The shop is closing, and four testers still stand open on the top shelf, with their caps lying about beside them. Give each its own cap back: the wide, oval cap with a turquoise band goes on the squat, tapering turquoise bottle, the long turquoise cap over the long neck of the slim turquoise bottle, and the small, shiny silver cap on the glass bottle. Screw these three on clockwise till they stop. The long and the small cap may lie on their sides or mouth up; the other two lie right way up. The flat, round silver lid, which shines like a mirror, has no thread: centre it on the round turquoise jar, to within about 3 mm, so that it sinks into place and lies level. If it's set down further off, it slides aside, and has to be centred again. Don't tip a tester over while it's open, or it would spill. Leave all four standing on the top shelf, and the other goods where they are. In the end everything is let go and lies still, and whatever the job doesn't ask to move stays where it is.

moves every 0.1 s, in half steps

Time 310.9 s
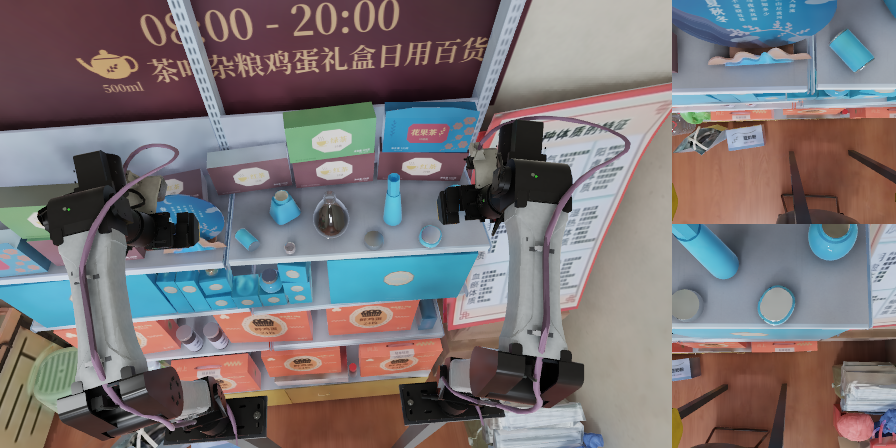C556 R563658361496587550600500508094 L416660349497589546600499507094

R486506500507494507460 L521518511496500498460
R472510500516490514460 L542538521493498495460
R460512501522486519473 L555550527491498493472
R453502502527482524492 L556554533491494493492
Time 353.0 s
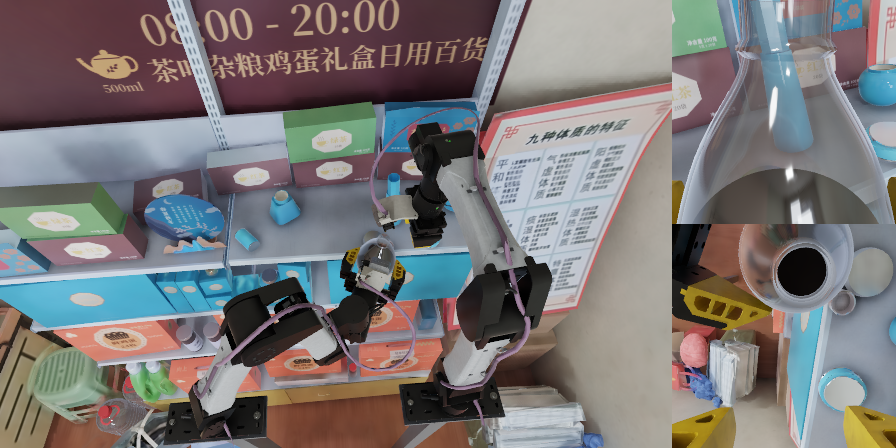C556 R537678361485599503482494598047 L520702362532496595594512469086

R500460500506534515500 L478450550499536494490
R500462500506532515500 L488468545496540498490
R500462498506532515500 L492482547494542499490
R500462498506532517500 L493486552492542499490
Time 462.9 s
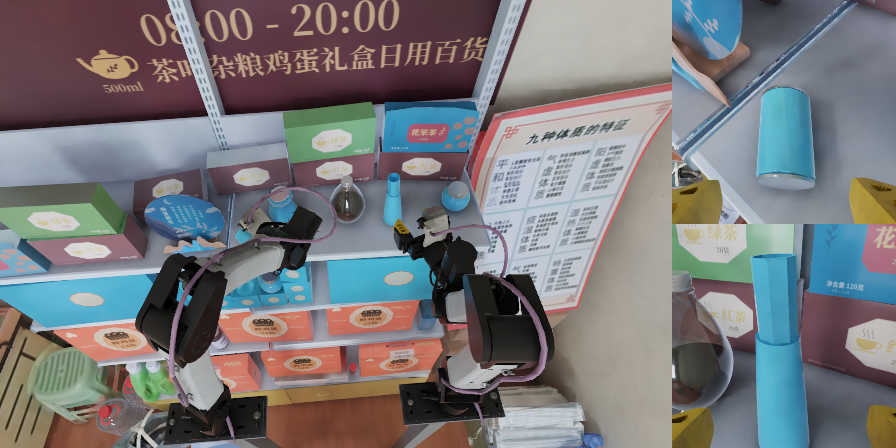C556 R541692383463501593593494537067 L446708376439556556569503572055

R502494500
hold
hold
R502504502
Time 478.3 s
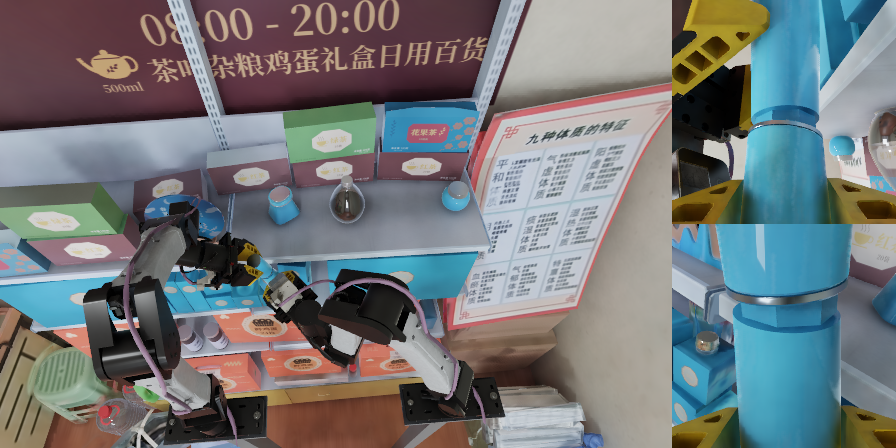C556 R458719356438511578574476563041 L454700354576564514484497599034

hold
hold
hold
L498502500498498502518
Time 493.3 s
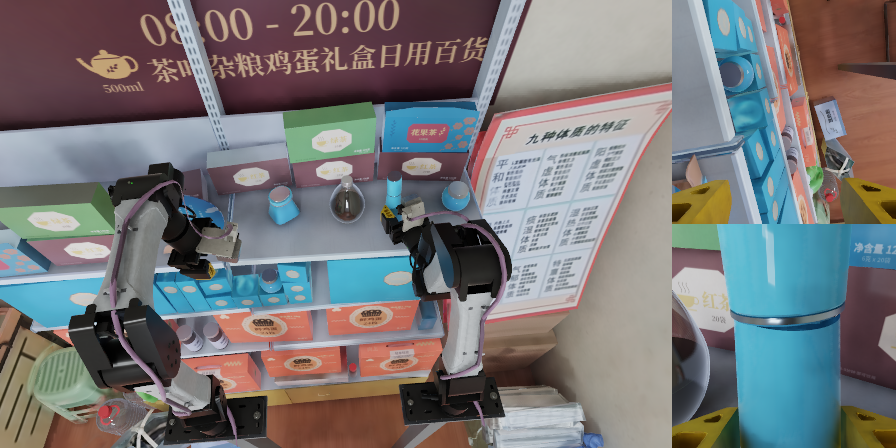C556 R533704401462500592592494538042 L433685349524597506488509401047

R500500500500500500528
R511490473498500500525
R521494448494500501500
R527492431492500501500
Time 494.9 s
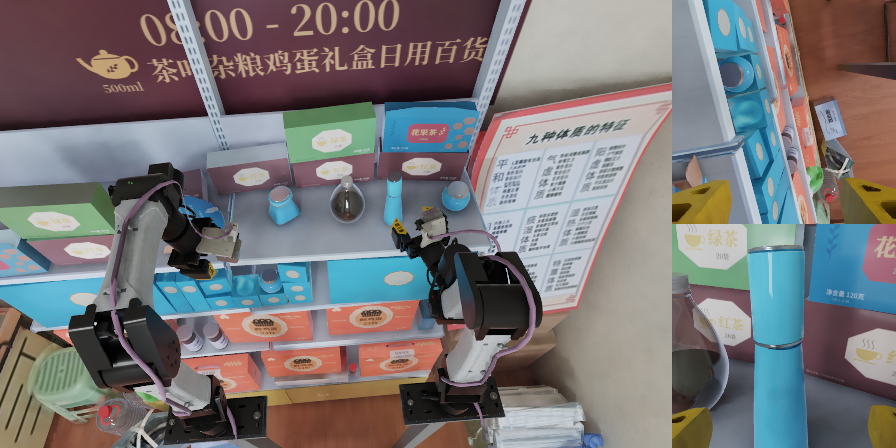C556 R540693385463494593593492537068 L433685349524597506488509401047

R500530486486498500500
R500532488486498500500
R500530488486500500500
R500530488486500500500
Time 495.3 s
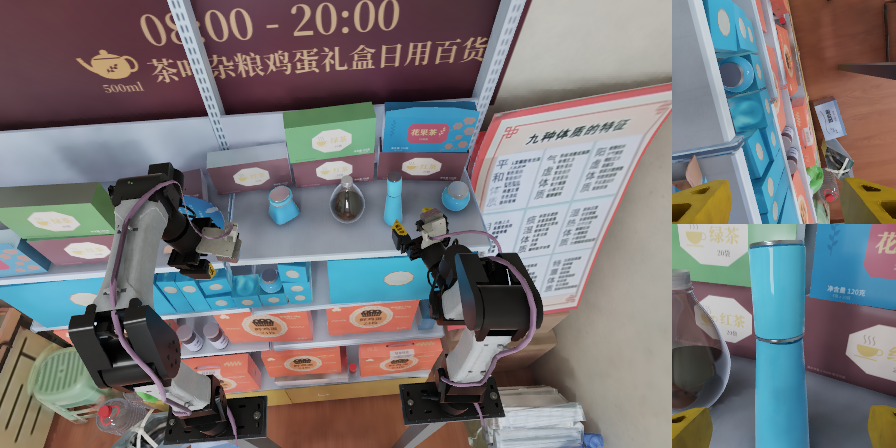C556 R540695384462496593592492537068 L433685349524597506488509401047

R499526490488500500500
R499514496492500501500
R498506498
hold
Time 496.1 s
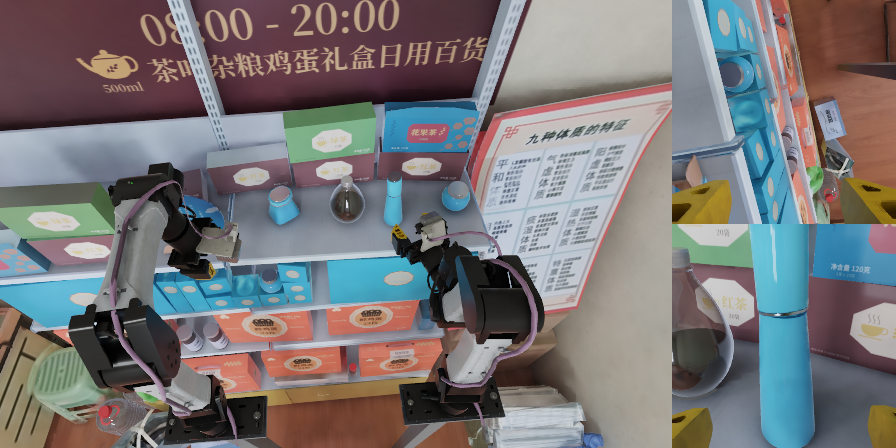C556 R540697383462501593592494538068 L433685349524597506488509401047

hold
hold
hold
hold
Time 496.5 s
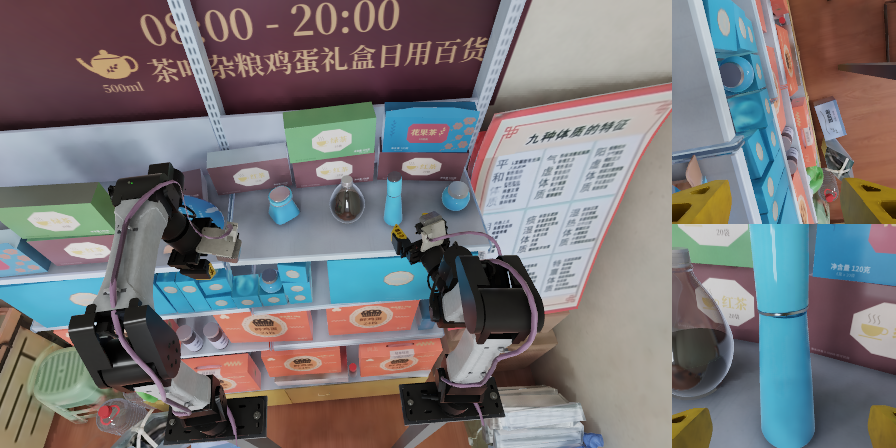C556 R540697383462501593592494538068 L433685349524597506488509401047

hold
hold
hold
hold
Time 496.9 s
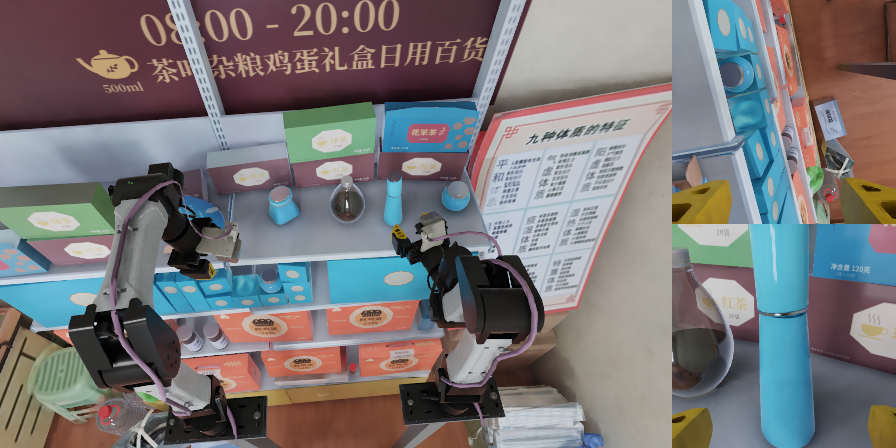C556 R540697383462501593592494538068 L433685349524597506488509401047

done
